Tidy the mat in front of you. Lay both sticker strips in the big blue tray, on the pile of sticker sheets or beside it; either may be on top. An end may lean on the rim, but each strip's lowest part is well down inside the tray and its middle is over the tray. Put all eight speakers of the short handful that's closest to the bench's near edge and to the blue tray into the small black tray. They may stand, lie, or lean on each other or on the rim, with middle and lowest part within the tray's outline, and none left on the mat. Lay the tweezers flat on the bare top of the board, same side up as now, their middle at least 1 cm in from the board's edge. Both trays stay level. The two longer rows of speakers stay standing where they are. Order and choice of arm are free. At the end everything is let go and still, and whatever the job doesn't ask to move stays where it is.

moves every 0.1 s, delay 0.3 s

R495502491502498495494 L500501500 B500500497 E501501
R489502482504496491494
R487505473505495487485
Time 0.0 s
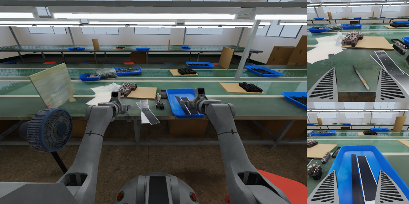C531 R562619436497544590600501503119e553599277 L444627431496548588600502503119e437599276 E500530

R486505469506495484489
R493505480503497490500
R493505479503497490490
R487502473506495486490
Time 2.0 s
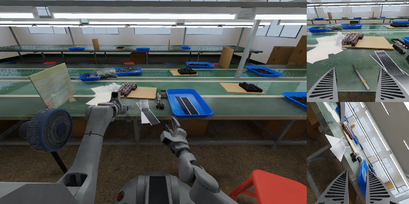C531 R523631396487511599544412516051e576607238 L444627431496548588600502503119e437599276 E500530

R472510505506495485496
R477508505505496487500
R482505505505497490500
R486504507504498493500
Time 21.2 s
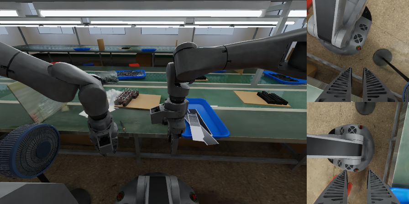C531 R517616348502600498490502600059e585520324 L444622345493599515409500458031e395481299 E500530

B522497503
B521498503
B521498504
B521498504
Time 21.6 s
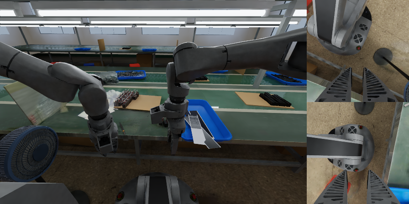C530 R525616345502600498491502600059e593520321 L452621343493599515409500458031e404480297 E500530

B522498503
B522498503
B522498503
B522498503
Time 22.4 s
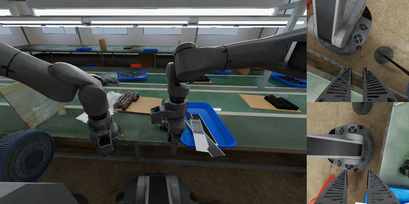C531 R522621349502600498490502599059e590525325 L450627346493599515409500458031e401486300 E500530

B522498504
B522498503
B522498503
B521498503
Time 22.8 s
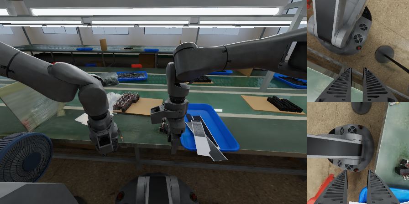C531 R520622347502600498491502600059e588526322 L448627345493599516409500459031e399487299 E500530

B521498503
B521498503
B522498503
B522498503
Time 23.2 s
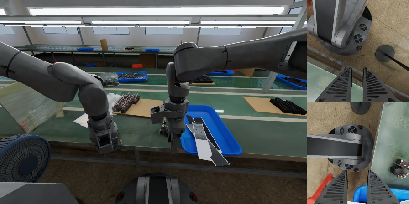C531 R520617349502600498489502599059e589521326 L448623346493599515410500457031e400482299 E500530

B522499503
B522499504
B522499504
B522499504
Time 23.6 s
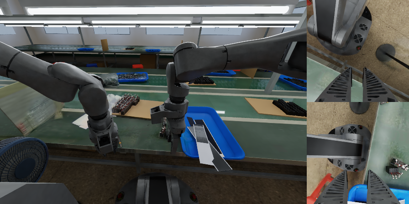C530 R523616348502600498490502599059e592520325 L451622345493599515409500457031e403481298 E500530

B522499503
B522499503
B522499503
B522499503
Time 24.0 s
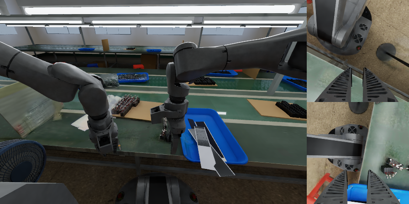C530 R522618347502600498490502599059e591522324 L450624345493599515409500458031e401483298 E500530

B522500503
B522500503
B522500503
B522500503
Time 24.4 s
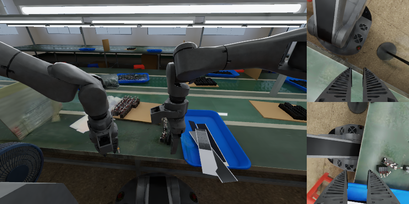C530 R522617346502600498490502599059e591521323 L450622344493599515409500458031e401482298 E500530

B522499504
B522499504
B522499504
B522500503
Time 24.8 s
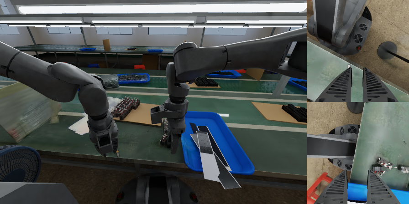C530 R521620346502600498490502599059e589524322 L449626343493599515409500458031e400485297 E500530

B522500503
B522500503
B522500503
B522499503
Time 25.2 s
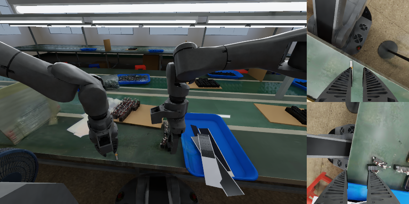C530 R522616349502600498491502600059e590520324 L450622347493599516409500459031e401481301 E500530

B522499503
B522499503
B522500503
B522500504
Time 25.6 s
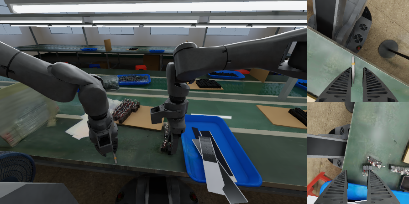C531 R524618346502600498490502600059e592521322 L451623344493599515409500458031e402482297 E500530

B522500504
B522500503
B522499503
B517500502
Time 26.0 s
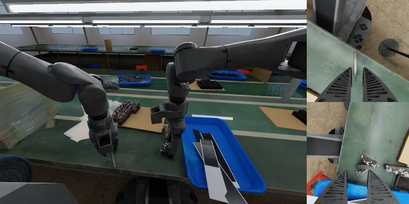C531 R521618347502600498491502600059e589522323 L449624345493599515409500458031e400483298 E500530

B512500502
B507500501
hold
hold
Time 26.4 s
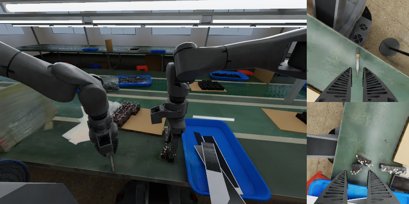C530 R521616347502600498491502600059e589520322 L449622345493599516409500459031e400481299 E500530

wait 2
R501513497 L501513497
R501525494500501500500 L501524495501501500500
R502521493 L500519493
R503518495 L501512495
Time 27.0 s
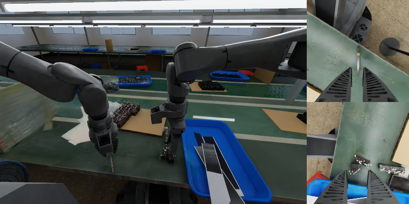C530 R521618347502600498491502600059e589521323 L449623346493599516409500459031e400482300 E500530

R503518497e500500500 L501510499
R503518497e499496500 L500510498e496511503
R498509503 L499507499e495510501
R499508502 L500505499
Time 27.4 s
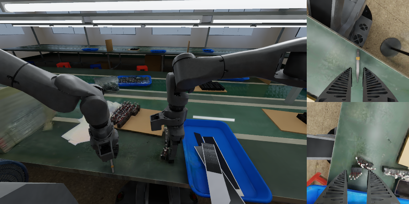C530 R522626345502600498492503600059e590526322 L449630344493598516408500460031e401485303 E500530

R500509500 L500502501
R501510499e499490501 L500501502
R500500500 L500500500 B500500500
R500500500500500500500
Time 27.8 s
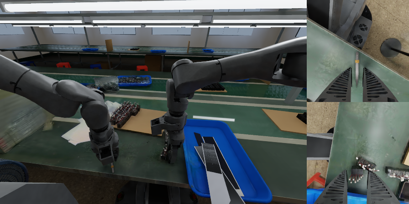C530 R522630345502600498492502600059e589526322 L449633343493599516408500460031e400488304 E500530

hold
hold
hold
hold
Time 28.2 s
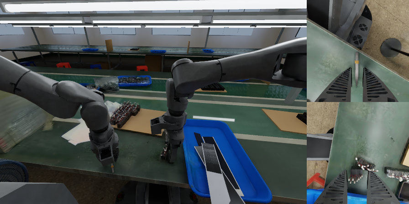C530 R521629346501600499492501600059e589526323 L449633343493598516408500460031e400489304 E500530

hold
hold
hold
hold
R502500499500500500496 L500501501
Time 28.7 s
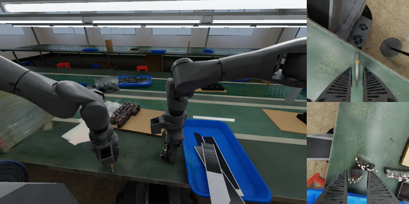C530 R521629346502600499492501600059e589526322 L449633343493598516408501460031e400489304 E500530

R504500497
R505500497
R503500499e501484501 L500501501
Re499480502 L500502502499501500500
R496498508 L500502502
R497503505 L502501500
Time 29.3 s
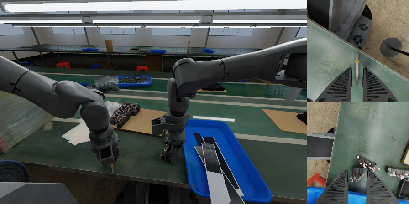C530 R523629344502600498493502600055e590525322 L449633343493598517408501460031e400489304 E500530

R498506502 L503501499
R498507501e496487502 L503501499
R498508501e495483502 L502501499e497504500
R494502508 L502501500e497504499
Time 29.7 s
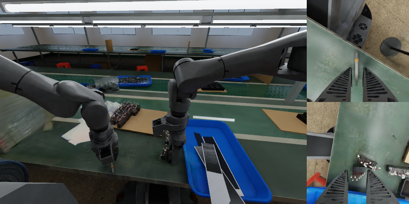C530 R523630345502600499493501600055e590521322 L449633344493598516408500460031e400489304 E500530

R496502505
R498504502 L500500501500501500500
R498506502e496489502 L500500501
R498508501e495488502 L500501502
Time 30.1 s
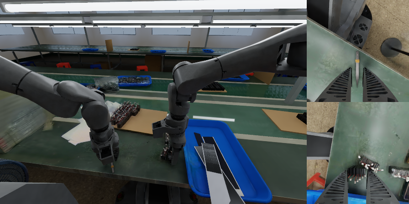C530 R523632344502600499493501600055e589518323 L449634344493599516408500460031e400489304 E500530

R495501507
R497500504
R498500503
R498500502
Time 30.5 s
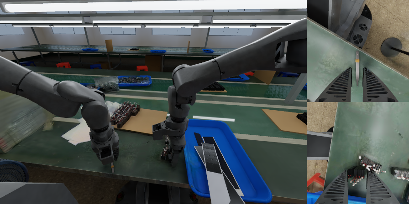C530 R523635344502600498493502600055e588516323 L449634344493599516408500461031e400490304 E500530

R498500502
R499500502
R499500502
hold
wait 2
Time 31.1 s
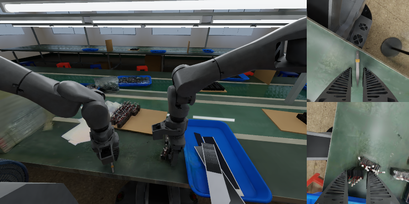C530 R523635344502600499492501600055e588515323 L449634344494599516408500461031e400490305 E500530

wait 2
L500501500500501500495
R500501501 L500501500500501500495
R500501501500500500495 L500501499500500500493
R500500501500500500495e497490501 L500502500500500500495
R500500502e496487501 L500503500
R498498505 L500503500
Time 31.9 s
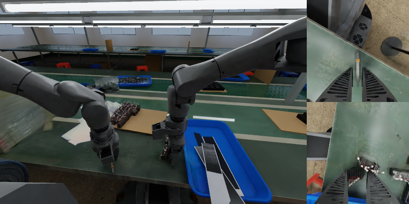C530 R522635345502600499493501600053e588515323 L449634344494598516408500462025e400490305 E500530

L500502501
L499502501
R501501499499500500495 L499502501
R500501500499500500495e497492501 L500502501
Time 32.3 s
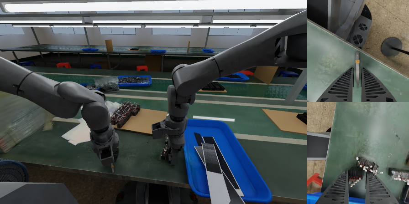C530 R522635346501600499492501600050e587512323 L449634344494599516407500462021e400490305 E500530

R500500500500500500495e496491501 L500502501
R499499502 L500502501
R501501500500500500492 L500501502500500500495
R501501499499500500492 L500501501500500500495
